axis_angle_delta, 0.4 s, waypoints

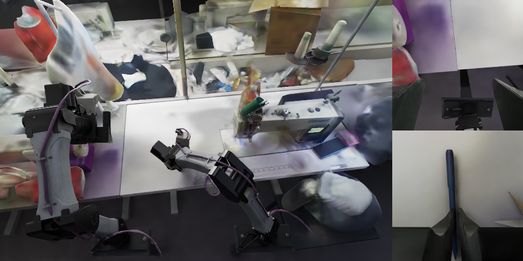R 339 39 19, 64 -23 -73, -25 -96 8, 6. L 280 326 306, 48 0 -88, 2 -100 1, 87. Camera -89 -13 901, 56 -1 -83, -2 -100 -1

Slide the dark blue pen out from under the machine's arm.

right position: 0.0 0.6 0.6; rotation: 0.71 -0.67 -0.21 3.9; gripper: 0.0
left position: 0.0 0.0 0.0
